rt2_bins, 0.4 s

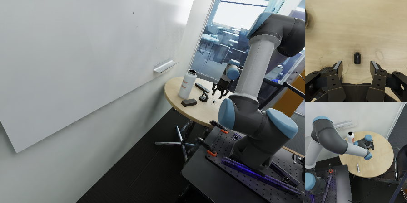R 562 313 70, 0 0 -100, -15 -99 0, 50. Camera -681 169 625, 71 42 -56, 61 -77 20

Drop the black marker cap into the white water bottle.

0 128 127 119 128 128 127 105
